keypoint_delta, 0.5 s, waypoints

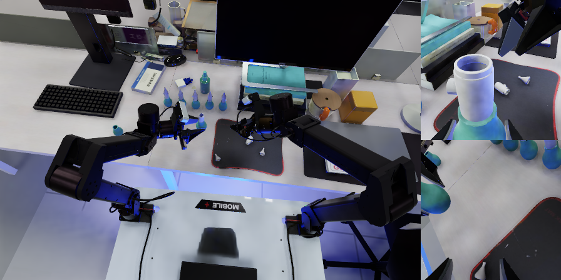R 100 660 433, -76 55 33, 62 47 63, 37. L -24 669 439, 96 16 25, 25 0 -97, 38. Camera 819, 1 87 49, 100 -1 0

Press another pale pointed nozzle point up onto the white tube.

R516504503555575499594572449 L500500500491500537510500464
